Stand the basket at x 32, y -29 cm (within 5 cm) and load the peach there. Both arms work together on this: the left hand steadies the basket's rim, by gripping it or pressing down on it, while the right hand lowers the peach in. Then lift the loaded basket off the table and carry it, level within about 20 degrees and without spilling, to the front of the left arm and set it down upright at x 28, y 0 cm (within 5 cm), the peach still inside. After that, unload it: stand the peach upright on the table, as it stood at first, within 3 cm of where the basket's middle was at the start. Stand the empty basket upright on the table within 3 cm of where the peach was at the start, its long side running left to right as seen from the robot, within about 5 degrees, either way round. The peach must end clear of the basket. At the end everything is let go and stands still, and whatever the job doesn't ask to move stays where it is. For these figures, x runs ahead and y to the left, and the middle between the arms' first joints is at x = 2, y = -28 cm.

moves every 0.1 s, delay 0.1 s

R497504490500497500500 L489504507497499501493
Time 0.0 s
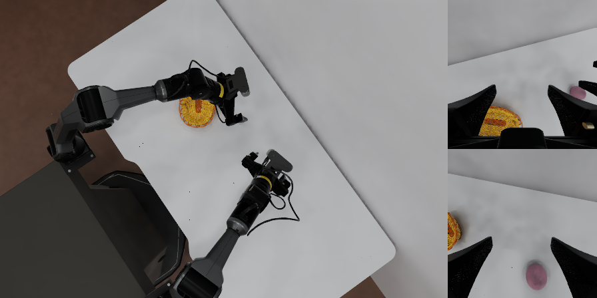C584 R530789270525586544579509439100 L507786316556583500526482405100

R493508480499493500500 L479509515493498501493
R491509472499490499500 L470511521490497501485
R492505469501489498500 L468507525489496500488
R493504468502488497500 L468504524489496500494
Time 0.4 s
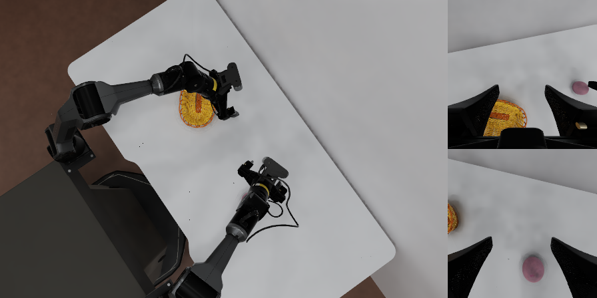C584 R527794263519588543583509445100 L499792321553585495529477407085

R496500479502492497500 L479499515492498499500
R496501479502492497494 L478500514492498499488
R495503476501491498494 L475502516491498499488
R493506469501488497500 L470504518489498500494
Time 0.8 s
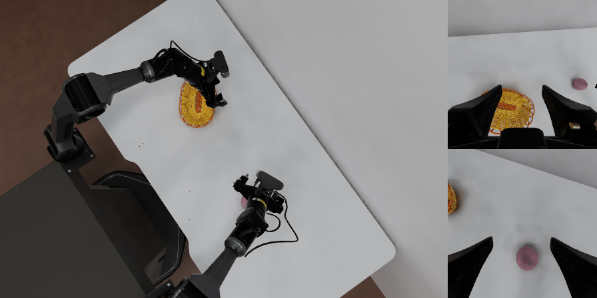C584 R524796256516588545588509453098 L491795327552585490532469410077

R496503478501492498500 L478501515492498499500
R496502479501492497500 L477501515492498499488
R496502477501492498500 L474504516490497500488
R494505472501490497500 L470506518488497500494
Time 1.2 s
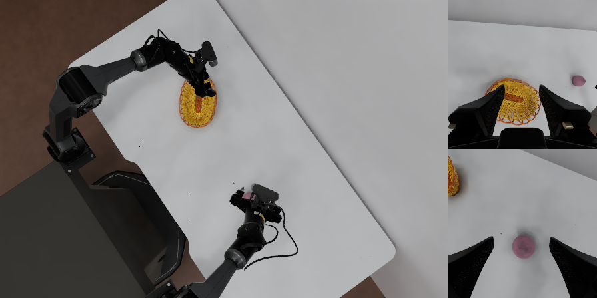C584 R521799247511588547592509463095 L483797333552584484535462415065

R496503480501493498500 L478504515491498500500
R496502483501494498500 L477507514491498501489
R497501484501495499500 L475510515490498501489
R496502484500494499500 L473510515489498501494
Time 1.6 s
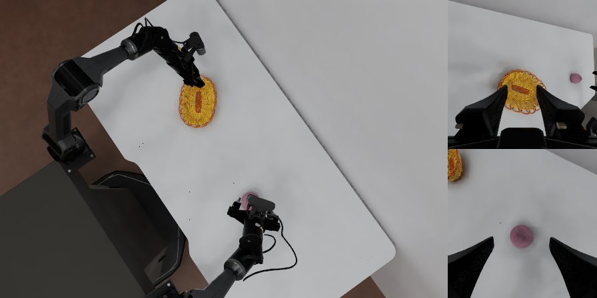C584 R519801239507587548596507471095 L473799340552582477539453421052

R496501487500495499500 L478508513491498500500
R496500491501496499495 L482506509492498500492
R496499493501497500495 L486504507493499500492
R497498495 L487504506493499500500
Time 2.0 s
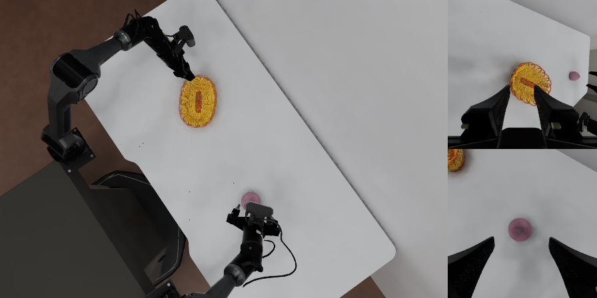C584 R519802235507587548597506476092 L465803345551581471542448426043

R497498495 L490503506494499499500
R497498496501498500500 L493501506496499499500
R498498497 L496499505497500498500
R498497498 L497498505497500498500
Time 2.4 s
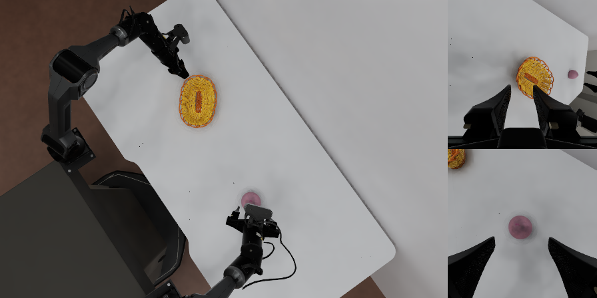C584 R519803234506587548597505478091 L461805347550580468544444430041

R498497499 L497498505497500498500
R498497499 L496498505497499498500
R498497499 L497498505497499498500
R499498499 L499497503
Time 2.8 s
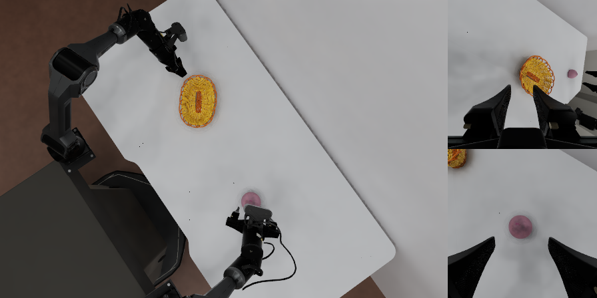C584 R518802234506587549597505478091 L459805348550580466544443431041

L501497501
L502496501
L503496500
L503496500
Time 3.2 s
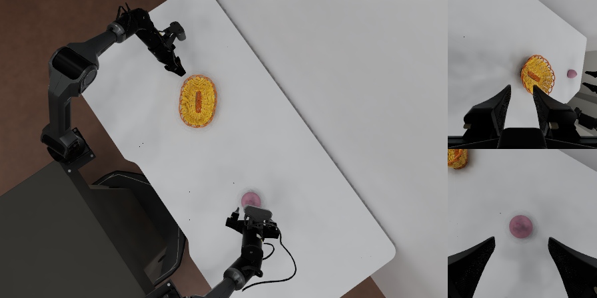C584 R518802234506587549597506479091 L458806348550579466545442432041

L503496501
L502497501
L501498501
hold
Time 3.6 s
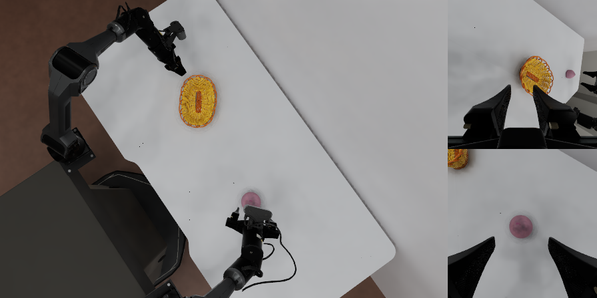C584 R518802234506587549597506479091 L458805349551578465544441432041

hold
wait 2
R500511506 L506510496
R500522512 L513519492
R500534517 L519528489
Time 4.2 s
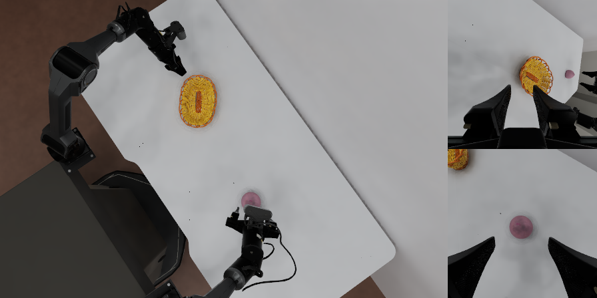C584 R518802234505587549597506479091 L459805349552578465544440433041

R501540520 L523533486
R502530515 L517526488
R503524514 L513522489
R504521515 L512520490
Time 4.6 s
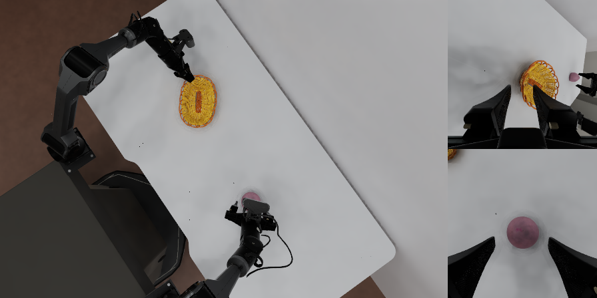C584 R517813238504587549597507478091 L465814346552578465543440433041

R504519514 L510518491
R503516511 L509515491
R503510507 L505510493
R502506505 L502506495
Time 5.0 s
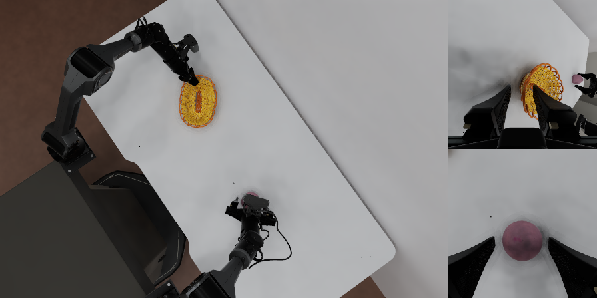C584 R518819241505587549597507478091 L468819344552578465544440433041

R502503503499500500460 L501504497501500501460
R502503503499500500460 L500504497501500502460
R501503503499500500471 L500504496501500502475
R500503502499499500490 L500503496501500502493
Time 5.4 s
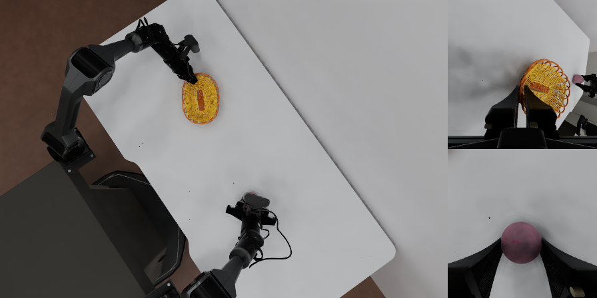C584 R518820242505587549597507477057 L468819344552578465544440432008

R500503502499499499491 L499503497500500501494
R500502501499499500491 L499502497500500501494
R500502500499500500491 L499502497
R500495500 L499493498
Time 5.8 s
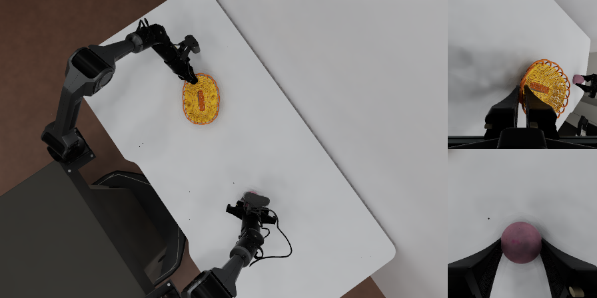C584 R519820243505587549597506478057 L469819343552578466544441432008

R500489500 L499484498
R498477501 L500477491
R497466502 L501470485
R496468504 L502474487
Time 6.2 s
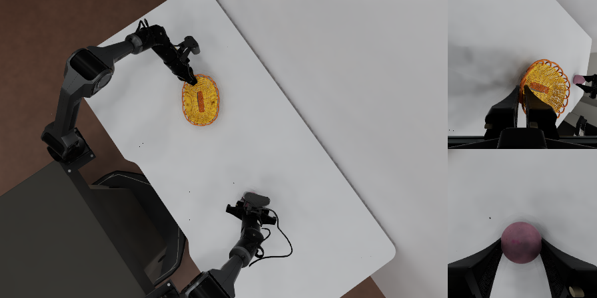C584 R518817242505588547597507477057 L468817341551579466546442433008

R494476505 L502482494
R493484505 L500489499
R494487505 L500491501
R494487505 L500491501
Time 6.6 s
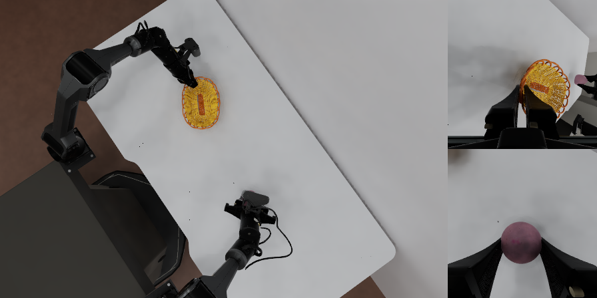C584 R517811243506588547597506477057 L469814339551579466545442432008

R495487504 L501490502
R496489503 L500492502
R498492502 L501494502
R499493502 L501496502
